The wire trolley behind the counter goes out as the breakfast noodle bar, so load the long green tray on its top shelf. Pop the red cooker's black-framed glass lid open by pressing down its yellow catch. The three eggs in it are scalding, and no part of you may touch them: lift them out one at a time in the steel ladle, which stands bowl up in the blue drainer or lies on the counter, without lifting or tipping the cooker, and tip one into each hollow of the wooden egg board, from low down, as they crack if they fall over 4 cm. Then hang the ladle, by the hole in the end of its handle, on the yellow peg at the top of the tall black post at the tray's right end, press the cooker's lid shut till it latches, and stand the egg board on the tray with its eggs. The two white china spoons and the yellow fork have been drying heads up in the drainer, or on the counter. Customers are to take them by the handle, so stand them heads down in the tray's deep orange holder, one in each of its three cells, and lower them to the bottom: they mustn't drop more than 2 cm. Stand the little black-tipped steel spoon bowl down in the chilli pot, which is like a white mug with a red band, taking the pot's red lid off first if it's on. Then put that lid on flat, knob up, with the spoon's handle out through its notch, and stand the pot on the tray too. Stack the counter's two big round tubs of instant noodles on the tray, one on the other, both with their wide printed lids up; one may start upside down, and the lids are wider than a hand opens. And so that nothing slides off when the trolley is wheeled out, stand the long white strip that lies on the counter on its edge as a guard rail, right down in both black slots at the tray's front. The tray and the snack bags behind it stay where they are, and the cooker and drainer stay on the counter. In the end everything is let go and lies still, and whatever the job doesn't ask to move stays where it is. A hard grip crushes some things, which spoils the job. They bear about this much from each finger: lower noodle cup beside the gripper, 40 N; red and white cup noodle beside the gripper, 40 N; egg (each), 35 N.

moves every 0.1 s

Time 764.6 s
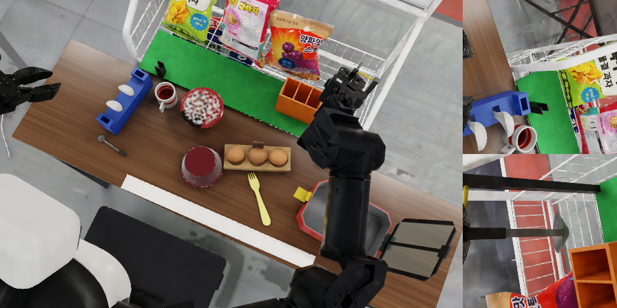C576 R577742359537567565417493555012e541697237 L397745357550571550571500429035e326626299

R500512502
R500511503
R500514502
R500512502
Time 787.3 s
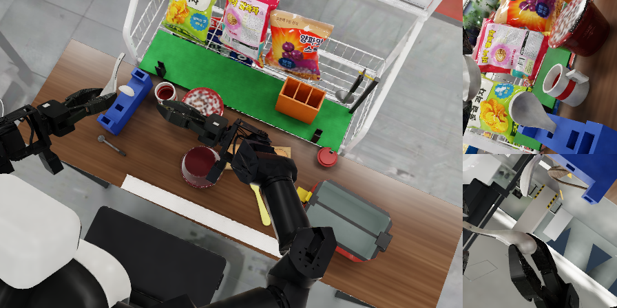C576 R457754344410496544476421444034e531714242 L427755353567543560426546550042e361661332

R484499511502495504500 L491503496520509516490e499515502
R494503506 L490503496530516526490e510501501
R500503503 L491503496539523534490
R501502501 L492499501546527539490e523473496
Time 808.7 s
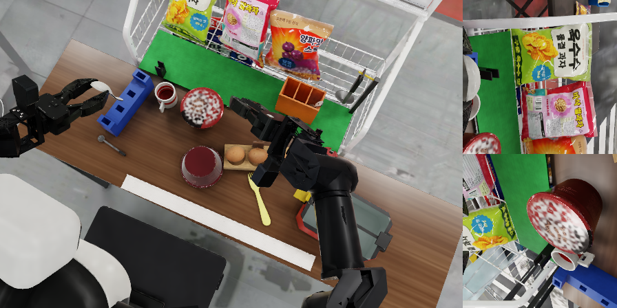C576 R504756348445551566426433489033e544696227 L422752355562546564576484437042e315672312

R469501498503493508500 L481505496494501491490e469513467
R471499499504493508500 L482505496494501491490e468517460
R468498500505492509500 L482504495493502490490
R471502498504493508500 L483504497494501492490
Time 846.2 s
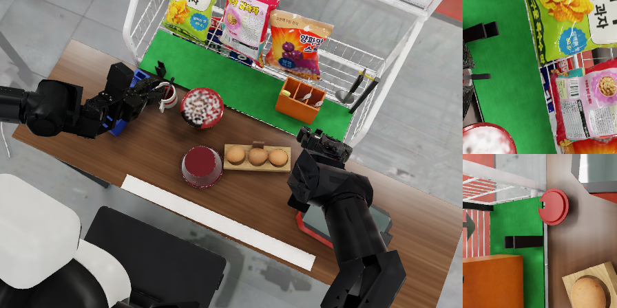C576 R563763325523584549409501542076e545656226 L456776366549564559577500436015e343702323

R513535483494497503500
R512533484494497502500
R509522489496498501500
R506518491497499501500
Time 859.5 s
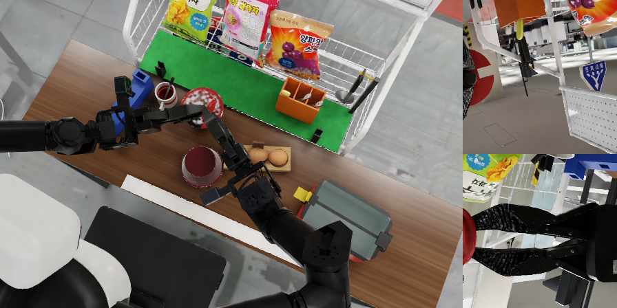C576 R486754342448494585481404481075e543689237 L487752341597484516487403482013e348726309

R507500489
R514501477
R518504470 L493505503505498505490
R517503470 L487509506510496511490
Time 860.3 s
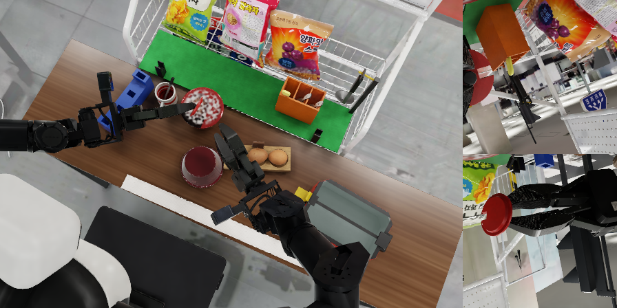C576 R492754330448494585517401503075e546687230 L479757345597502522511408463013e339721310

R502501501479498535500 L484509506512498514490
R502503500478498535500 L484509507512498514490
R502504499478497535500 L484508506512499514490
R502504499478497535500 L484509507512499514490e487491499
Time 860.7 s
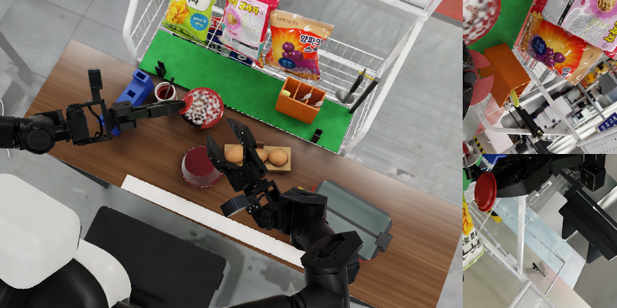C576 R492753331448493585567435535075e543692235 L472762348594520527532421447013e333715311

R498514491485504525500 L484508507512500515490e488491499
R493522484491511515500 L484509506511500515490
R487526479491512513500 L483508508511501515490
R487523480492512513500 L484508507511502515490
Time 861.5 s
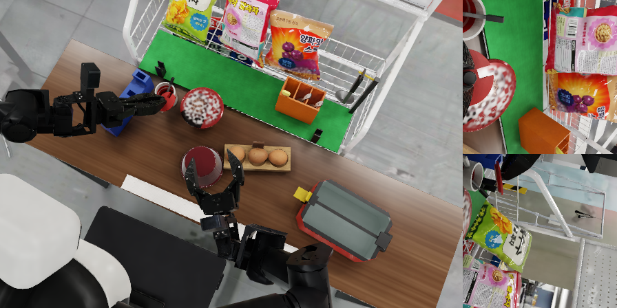C576 R487768319483496599596476515091e538708232 L457772353580550534556461427013e327705313

R486522481496513514500 L483507509510504516490
R487522482497512513500 L485506509509505515490
R490515488498507508500 L491504505505503509490
R494512490498506506500 L493502506505502507490
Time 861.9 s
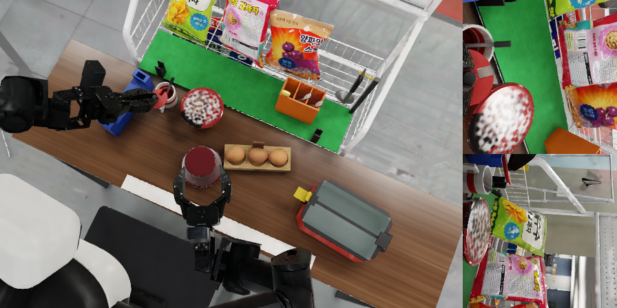C576 R484774314499498600600491501092e532718231 L452775356572560535557478421013e327701315

R496511491499508507500 L491505504505503509490
R492512489499507508500e487521483 L491504505505503509490
R493510492499505506500e490518479 L494501505504502506490e501500501
R499506495499503502500 L495502504504502506490e501501500
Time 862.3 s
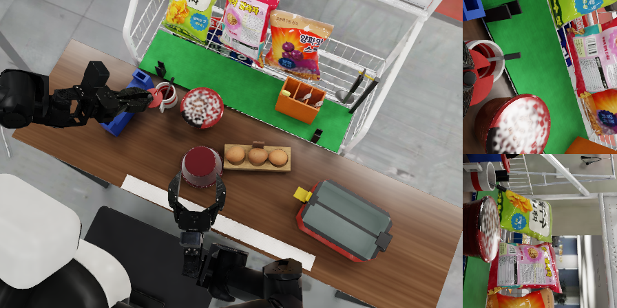C576 R481778311507500600600500493092e529724226 L448777357566566536556489418013e327700316

R500502499 L495503503504502506490
L496502502503502505490
Re500503488 L496501504503502505490
Re499503486 L495502504504502506490
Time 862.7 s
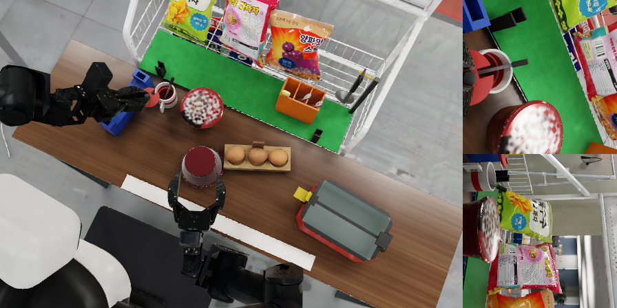C576 R482778311507500600600499493092e528724224 L446778358561570537555497416013e328699317

R501501498 L496502503503502505490
L499501501502501503490
hold
hold
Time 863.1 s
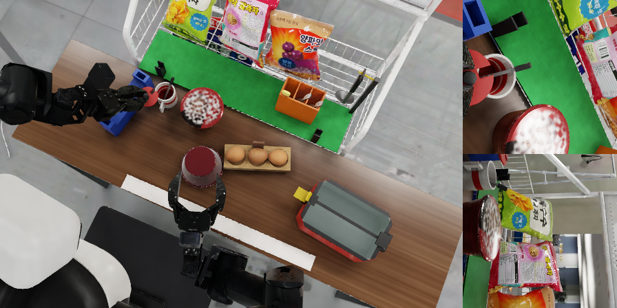C576 R482778311507500600600500493092e528725223 L445779359559571538554500416013e329699318

hold
hold
hold
hold
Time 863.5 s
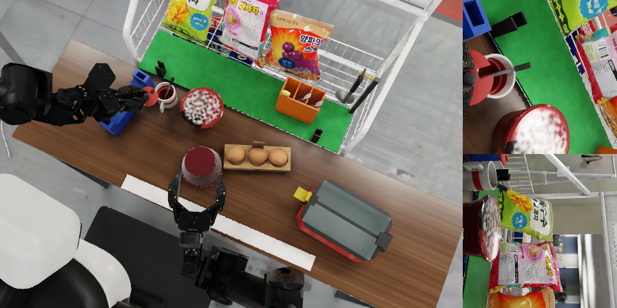C576 R481778311507500600600499493092e528725223 L445779359559571538554501416013e329699318

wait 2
L509504506499498499490
L517507511499496499490
L514506508499497500490
L511505507499498500490
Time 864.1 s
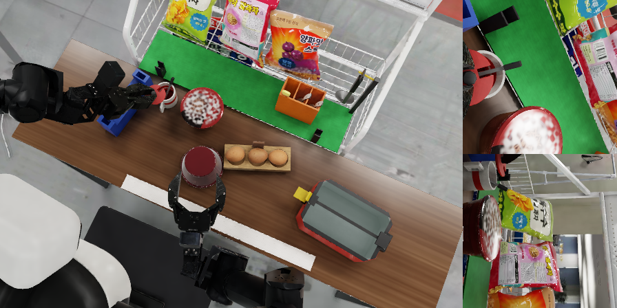C576 R482778311507500600600499493092e528725222 L450781361558571540556500417013e334702320

L510506509499497500490
L512505509499497499490
L510504507
L505503504
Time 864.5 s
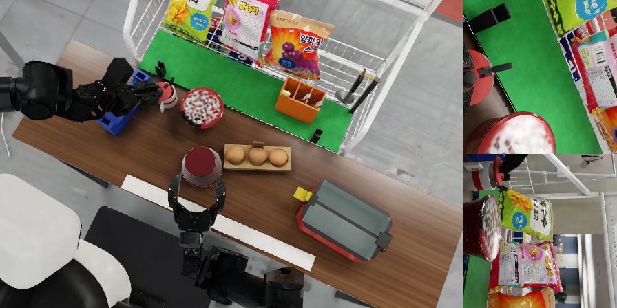C576 R482778311507500600600499493092e528725222 L454783364557571541559499419013e339704321

L503503502499499500490
L503504502
L503505503
L502506503
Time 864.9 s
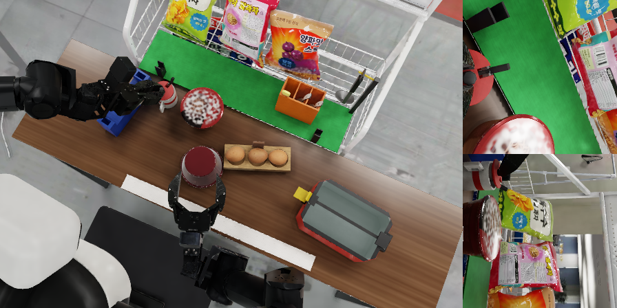C576 R482778311507500600600499493092e528725222 L455784366556572541560499420013e340704321

L502506502
L503506501
L502504500499500499514
L501503498499500499513
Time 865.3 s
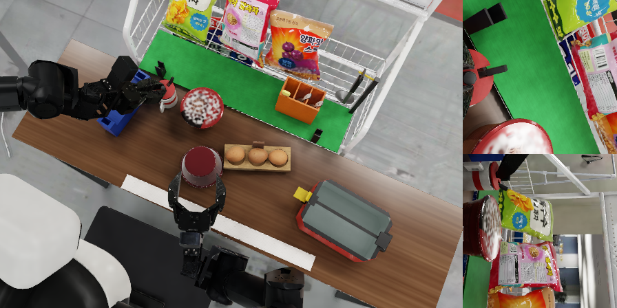C576 R482778311507500600600499493092e528725222 L456785367556571542560499420017e341705322

L500503497499500499511
L501501498499500500505
L500501498
hold
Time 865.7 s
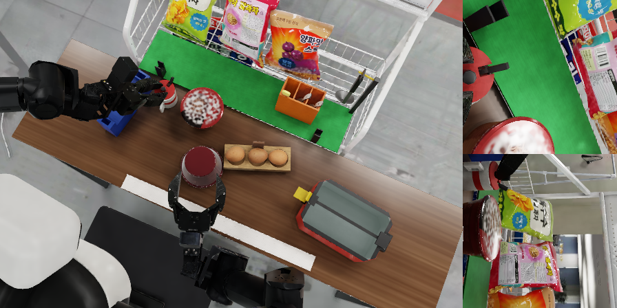C576 R482778311507500600600499493092e528725222 L456786366557571541560499420025e341705321

hold
hold
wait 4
L500501500500500500474
L500501500500500500475
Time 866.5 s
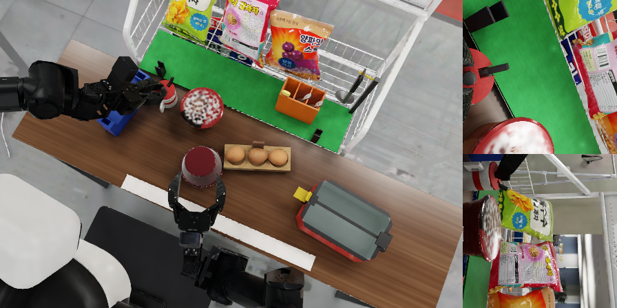C576 R482778311507500600600499493092e528725222 L456786367556571541560499420016e341705321

L500501499500501500482
L501500499500501499487
L500500500500500500487
L500500500500500500487
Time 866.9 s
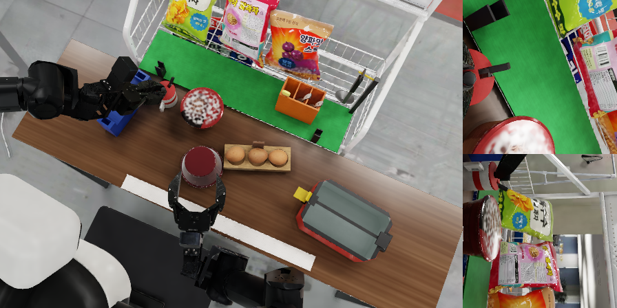C576 R482778311507500600600499493092e528725222 L456786366557571541560498420013e341705321

L500500498
L500500496
L500501496
hold
L499501500500499500514
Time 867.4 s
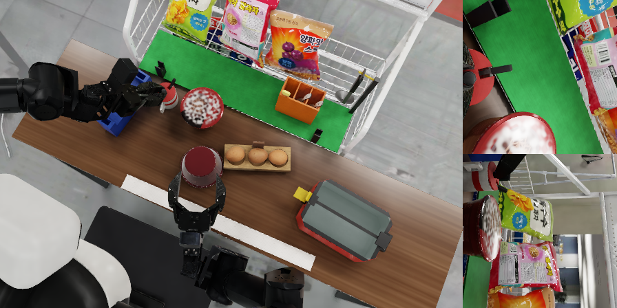C576 R482778311507500600600499493092e528725222 L456786365557571540559498420013e341705321

L499501500500499500513
L500501500500500500511
L500499501501500500505
hold
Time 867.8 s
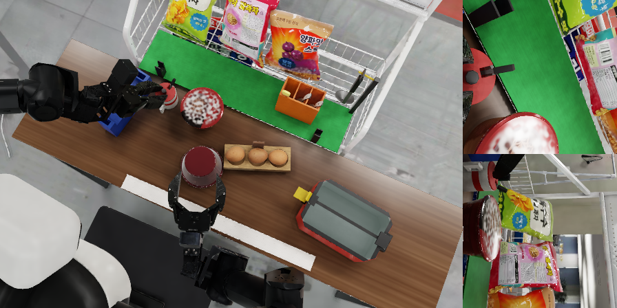C576 R482778311507500600600499493092e528725222 L456786365557571541559498420025e341705321

hold
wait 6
L493485494
L485470488500499500500
L488472486499492501500
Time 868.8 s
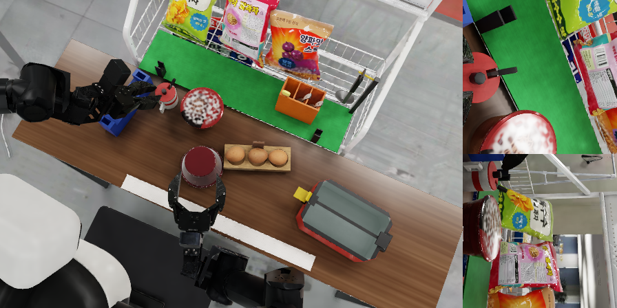C576 R481778311507500600600499493092e528725222 L452780363555572543563499422025e337703320

L494484485497486502500
L502497481496485501505
L503503483497484501505
L503506482497484502500
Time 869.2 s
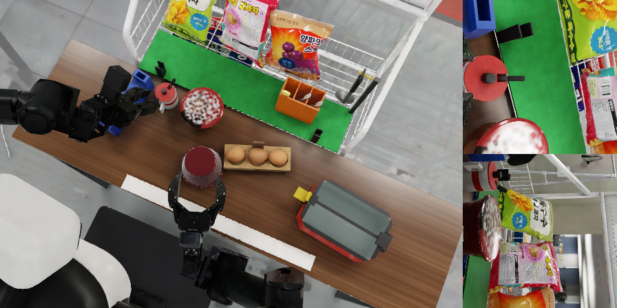C576 R481778311507500600600499493092e528725222 L450778358541575552579499439029e340707319

L503506482497484502500
L504505484498485501500e518526491
L504505485498488500500e515524490
L503505488498490500500
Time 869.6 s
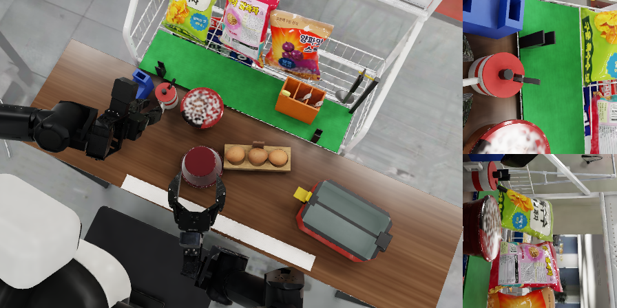C576 R481778311507500600600499493092e528725222 L451780353528577558590500457029e346716317

L502502494499494500500
L502502494500494500500
L500502494500492500500
L503504490499491500500
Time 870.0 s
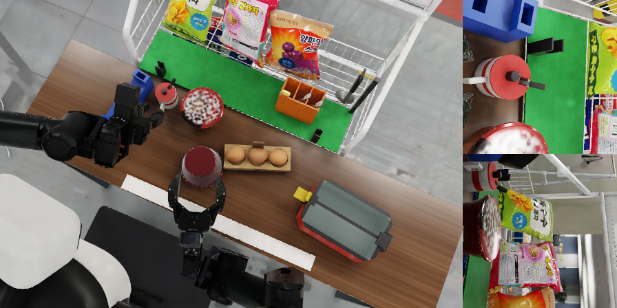C576 R481778311507500600600499493092e528725222 L451780351521577561594500467029e350720315

L501504492500492500500
L502502495500496500500
L501502497
hold
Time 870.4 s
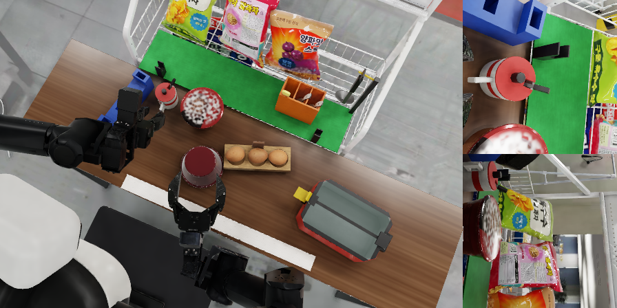C576 R481778311507500600600499493092e528725222 L451781349518576562596500472029e353722314

hold
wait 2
L503511506
L504519511
L504518509
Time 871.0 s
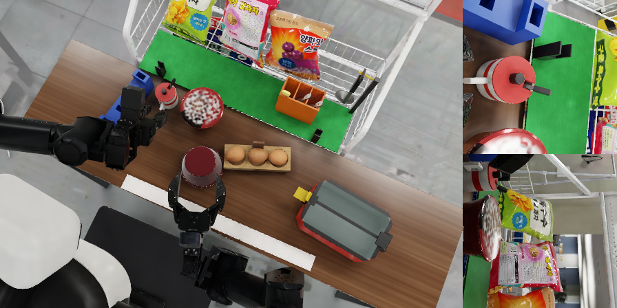C576 R481778311507500600600499493092e528725222 L451785352517577562596501473029e354723314

L505514506
L506512506500502499500
L505511506
L504510505
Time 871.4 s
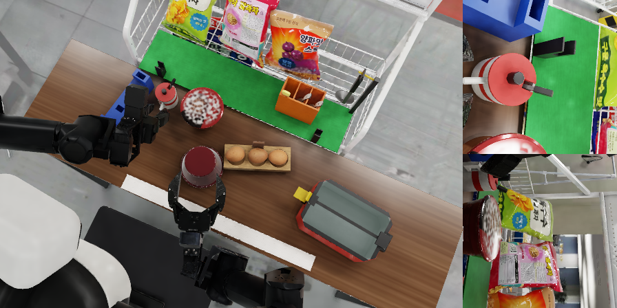C576 R481778311507500600600499493092e528725222 L452790355518576562596501472029e355724314

L504507503
L504506502
L504505503
L504506503
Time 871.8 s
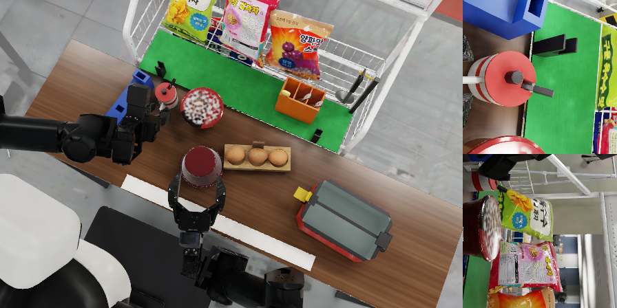C576 R481778311507500600600499493092e528725222 L453792356518577562596501472029e356724313

L504506503
L503504502
L503502500499501500470
L503500499499501500470
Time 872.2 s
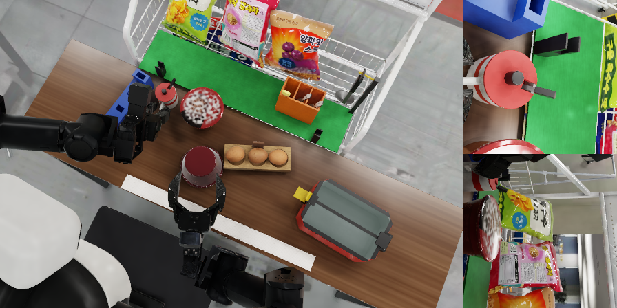C576 R481778311507500600600499493092e528725222 L453794357517577561596501472014e357724313

L503499500500501499478
L503499500500501499494
L503499500500501499494
L502499500500501499494
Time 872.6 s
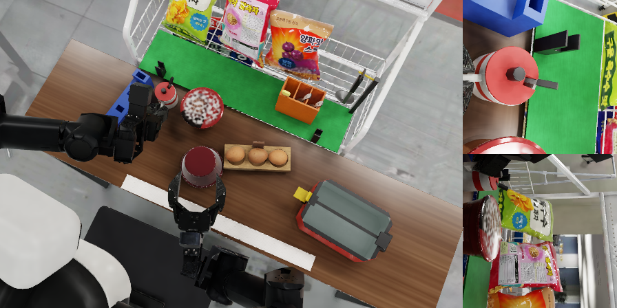C576 R481778311507500600600499493092e528725222 L454794357518577561596500472007e357724313

hold
hold
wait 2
L500485501
L500472501
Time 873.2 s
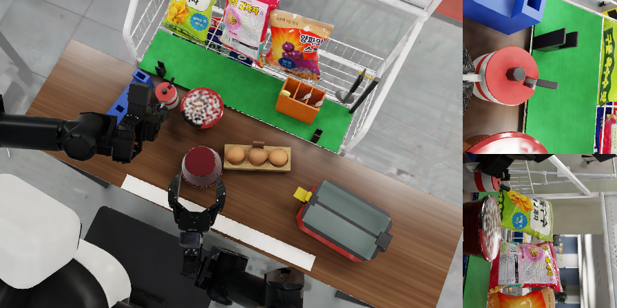C576 R481778311507500600600499493092e528725222 L454790356519577561595500470007e356723314

L499457505
L499451505501501500494
L499447510501502500494
L499448513501502500494
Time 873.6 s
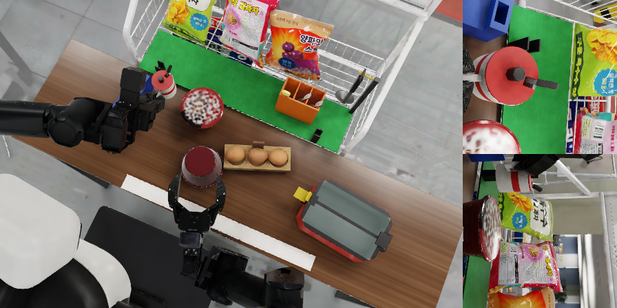C576 R481778311507500600600499493092e528725222 L454772358521577560595499468007e354716319

L497462525501502500494
L496476533
L495487532501501500494
L497492532
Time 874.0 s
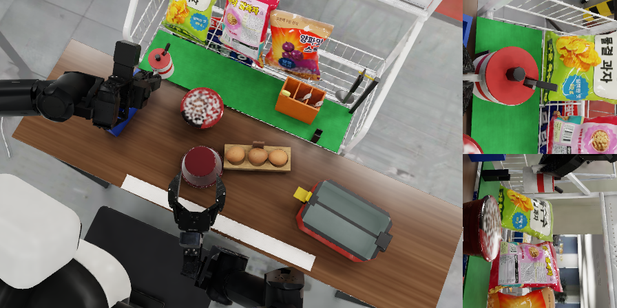C576 R481778311507500600600499493092e528725222 L453763369523577560594500465007e352709323

L496498535500501500494
L495499536
L495505535500501501494
L496512533
